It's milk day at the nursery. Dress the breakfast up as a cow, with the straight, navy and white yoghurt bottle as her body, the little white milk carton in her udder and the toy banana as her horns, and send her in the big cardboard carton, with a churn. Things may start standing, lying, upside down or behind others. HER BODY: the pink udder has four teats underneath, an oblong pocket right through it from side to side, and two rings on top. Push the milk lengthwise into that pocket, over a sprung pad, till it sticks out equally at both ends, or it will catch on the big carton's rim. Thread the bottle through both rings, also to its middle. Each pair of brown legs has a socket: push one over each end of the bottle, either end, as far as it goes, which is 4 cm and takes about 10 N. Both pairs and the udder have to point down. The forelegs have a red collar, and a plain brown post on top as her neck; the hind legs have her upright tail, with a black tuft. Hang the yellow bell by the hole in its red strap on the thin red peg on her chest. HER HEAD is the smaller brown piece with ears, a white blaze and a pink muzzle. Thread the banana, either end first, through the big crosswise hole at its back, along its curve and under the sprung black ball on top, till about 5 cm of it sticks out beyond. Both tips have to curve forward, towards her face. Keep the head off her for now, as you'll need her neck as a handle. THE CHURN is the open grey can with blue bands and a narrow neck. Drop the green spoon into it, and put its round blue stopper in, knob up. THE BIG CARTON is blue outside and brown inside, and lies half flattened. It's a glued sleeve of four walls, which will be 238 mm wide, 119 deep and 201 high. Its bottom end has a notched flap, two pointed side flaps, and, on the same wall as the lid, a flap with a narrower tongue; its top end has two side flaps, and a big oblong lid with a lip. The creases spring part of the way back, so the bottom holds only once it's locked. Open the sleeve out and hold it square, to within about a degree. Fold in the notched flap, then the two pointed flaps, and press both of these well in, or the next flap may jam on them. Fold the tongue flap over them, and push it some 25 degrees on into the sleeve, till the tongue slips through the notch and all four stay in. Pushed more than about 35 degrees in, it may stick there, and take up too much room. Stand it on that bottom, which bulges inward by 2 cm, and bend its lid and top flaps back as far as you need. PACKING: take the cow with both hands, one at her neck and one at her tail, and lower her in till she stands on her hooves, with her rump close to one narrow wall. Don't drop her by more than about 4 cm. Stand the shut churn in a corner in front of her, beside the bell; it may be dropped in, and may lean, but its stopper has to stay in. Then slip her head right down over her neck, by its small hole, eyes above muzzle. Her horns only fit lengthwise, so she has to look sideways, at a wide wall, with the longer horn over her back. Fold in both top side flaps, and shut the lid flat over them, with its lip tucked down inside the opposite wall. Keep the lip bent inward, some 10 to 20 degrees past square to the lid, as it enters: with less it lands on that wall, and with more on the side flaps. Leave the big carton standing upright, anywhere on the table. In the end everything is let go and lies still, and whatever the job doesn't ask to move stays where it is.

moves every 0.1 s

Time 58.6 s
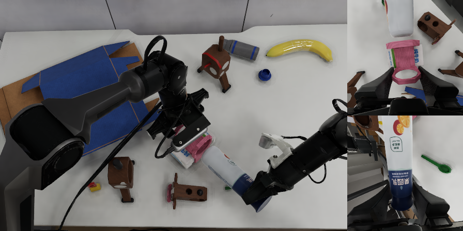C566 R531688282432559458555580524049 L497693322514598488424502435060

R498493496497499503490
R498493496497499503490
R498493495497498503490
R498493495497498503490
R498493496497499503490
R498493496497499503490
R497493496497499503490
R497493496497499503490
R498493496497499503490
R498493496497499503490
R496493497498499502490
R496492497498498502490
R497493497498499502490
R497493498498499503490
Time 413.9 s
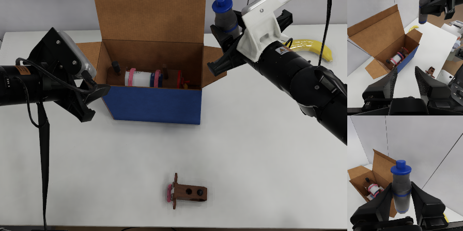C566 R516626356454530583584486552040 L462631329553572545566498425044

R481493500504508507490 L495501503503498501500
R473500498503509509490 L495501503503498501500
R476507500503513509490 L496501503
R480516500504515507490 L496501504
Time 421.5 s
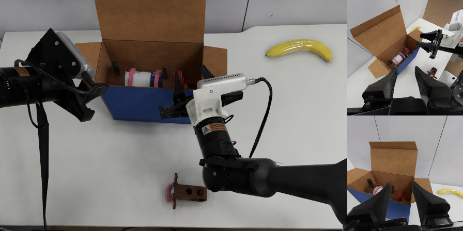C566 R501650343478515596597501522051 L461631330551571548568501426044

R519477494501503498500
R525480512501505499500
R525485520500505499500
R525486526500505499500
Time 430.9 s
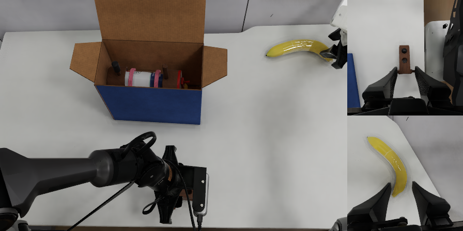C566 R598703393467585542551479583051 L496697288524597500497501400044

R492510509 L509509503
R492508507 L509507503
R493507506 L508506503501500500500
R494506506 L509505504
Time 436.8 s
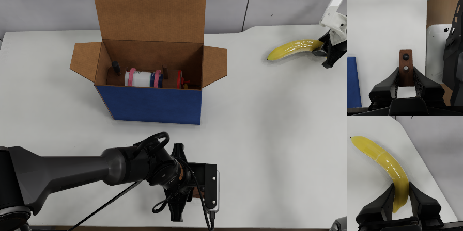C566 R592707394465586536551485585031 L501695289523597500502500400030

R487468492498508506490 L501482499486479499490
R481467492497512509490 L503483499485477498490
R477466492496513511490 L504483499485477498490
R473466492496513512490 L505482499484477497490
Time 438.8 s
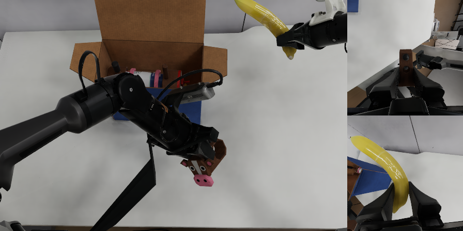C566 R553663368445574538583545533031 L510661302559576474576437488030

R474476475493511512490 L503473512482481493490
R475476475493510512490 L503474513482481493490
R476477475493510512490 L502474515482481493490
R476478474492510512490 L501475517482480493490
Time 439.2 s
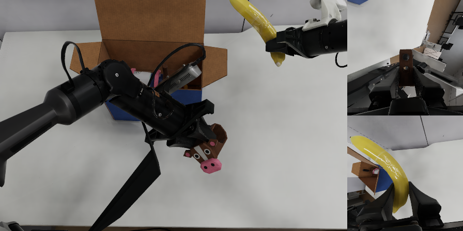C566 R545656358440571537580557519031 L510654307569568476572433516030

R476479472492510512490 L500475518482480493490
R477481471492510512490 L499475519483481492490
R478482471492510512490 L498476520483481492490
R478483471492510511490 L497476520483481492490
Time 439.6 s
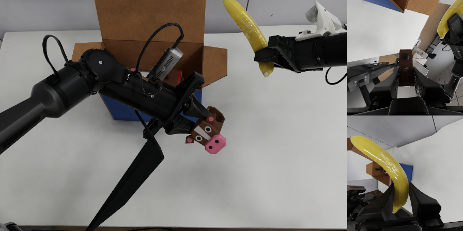C566 R536651347435568535573568505031 L509648314578560482561434543030

R479483470492510511490 L496477521482481492490
R479485469492510511490 L494478523482481491490
R480487468491510512490 L493479524483481491490
R481489466491510512490 L492479525483481491490
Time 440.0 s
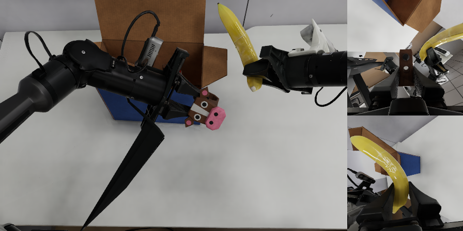C566 R529647335431564534565575490031 L506643322585552489545440566030

R482489465491509511490 L491481525483481491490
R483491465491509511490 L489482526483480491490
R483492464490509511490 L488483528484480491490
R489494477494507508490 L491489520489486494490
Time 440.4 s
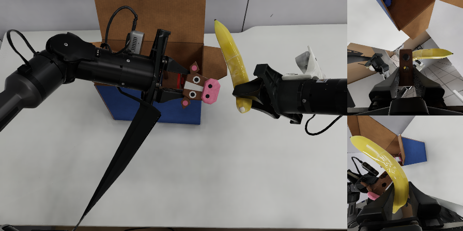C566 R523645322427560532555580476031 L503638330590544499526449582030

R491496477494506508490 L490492520489486494490
R490497473493506508490 L488492521487485494490
R492497478495505507490 L491493516489488494490
R491498475494505507490 L490494516489488494490
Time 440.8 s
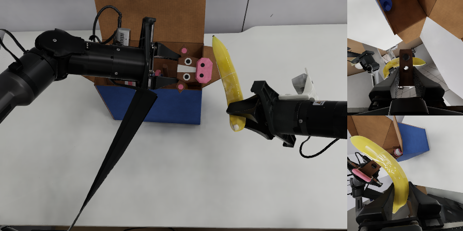C566 R519644314424558531549581468031 L499636335591541506513457589030

R491500471493506508490 L489495518490487494490
R493500478494505507490 L491496514491490495490
R488501479492504507490 L489496515491489495490
R483501479490503508490 L488496516490488494490
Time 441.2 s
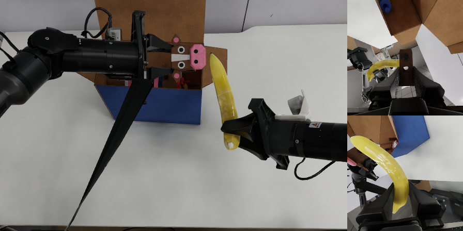C566 R515645304421555528542581459031 L496634340592538514501465593030

R475501481487502508490 L486496519489486493490
R470501486486501507490 L485496520488485493490
R479500495490501505490 L489498514491489494490
R480501499491502503490 L494499508494494496490
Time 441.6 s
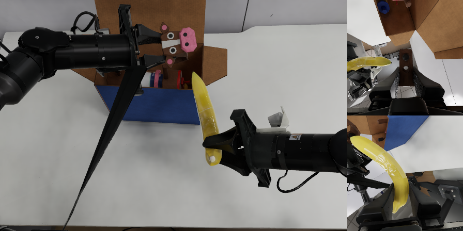C566 R507646297418553519538577448031 L492633345591535522487474596030

R480501501492501503490 L498500503497497498490
R479500501492501503490 L499500502498498498490
R482500502493501503490
R488497506496501502490
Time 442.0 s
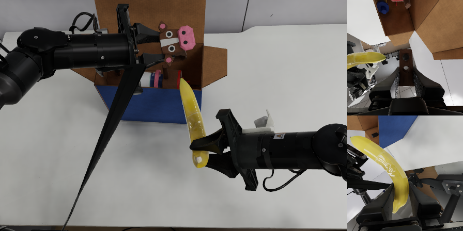C566 R501647296416553514537573442031 L492633345591535523486474596030

R493496511
R496494513
R497495513
R498496510
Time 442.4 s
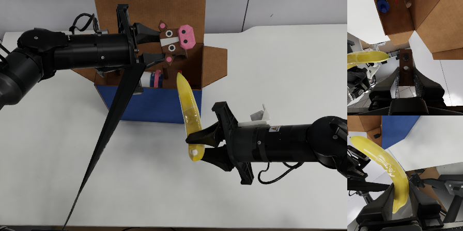C566 R500646299416553515536573441031 L492633346591534523484476596030

R498496509
R498496509
R498496508
R499498506
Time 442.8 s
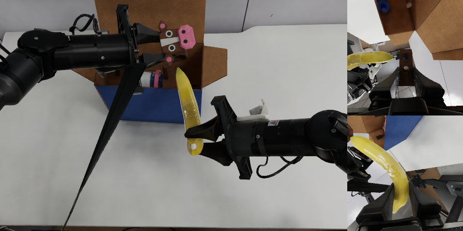C566 R499645301416552515535573441031 L492633346591534524484476596030

R499499504
R499500503
R500500503
R500499502
R500499502
R499499502
R499499502
R500499502
R499499502
R499499502
R500499502
R500499502
R499498504501500498490
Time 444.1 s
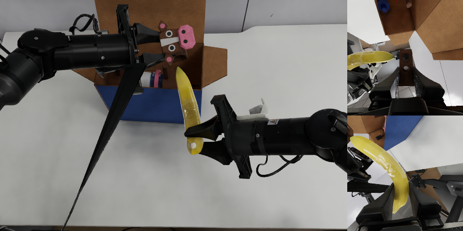C566 R499645301416553515535572441031 L492633346591534524484476596030

R499497505501500497490
R499497508
R498498509
R498498510
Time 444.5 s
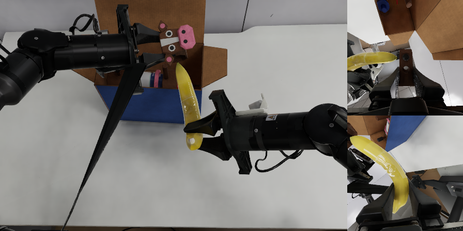C566 R499644303417554516536572441031 L492633346591534524484476596030

R498497510
R498497510
R498497510
R498497510
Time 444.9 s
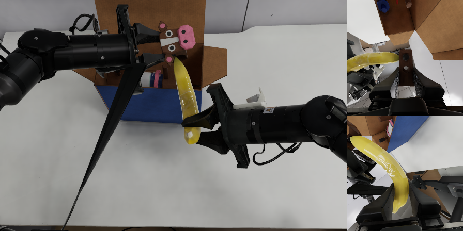C566 R498643306417554515537572441031 L492633346591534524484476596030

R498497511
R499497511
R499497511
R499497510
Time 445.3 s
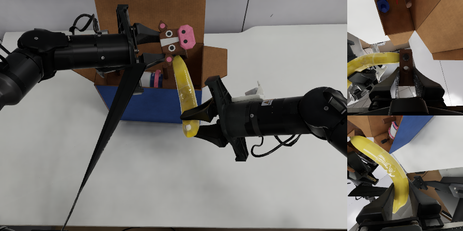C566 R498642308417554515537572441031 L492633346591534524484476596030

R498498510
R498498511502500500490
R498499511
R499499512
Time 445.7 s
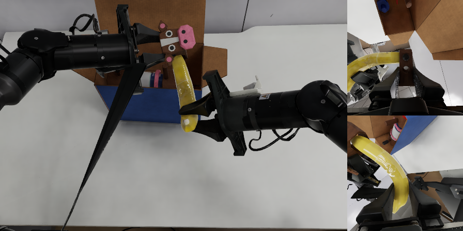C566 R497642311418555516537572441031 L492633346591534524484476596030

R498498512503500500490
R499498509
R499498506
R500499505
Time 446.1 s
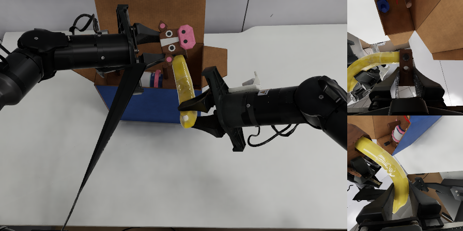C566 R497641313418555516537573442031 L492633346591534524484476596030

R500499505
R500498504
R500498504
R500498504
R500498504
R500499504
R500499504
R500499503
R500499503
R500499503
R500499503
R500499503
R500499503
